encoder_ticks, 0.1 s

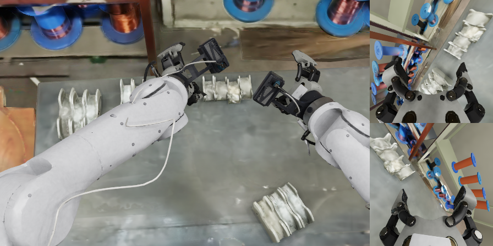R joints 1 -46 -4 -79 -47 -8 17, 668 -163 105, 77 43 -47, 63 -45 64, 121. L joints 147 85 -127 -69 -17 6 -21, 660 54 104, 69 -18 -70, -65 -58 -49, 120. Camera 186 26 1081, 33 3 -94, 8 -100 0
2063,1527,2001,1155,1512,1954,2247,121,3722,3011,599,1266,1853,2116,1812,120

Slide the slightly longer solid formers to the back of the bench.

2061,1633,2004,1045,1529,1944,2239,121,3666,2994,575,1119,1828,2191,1809,121
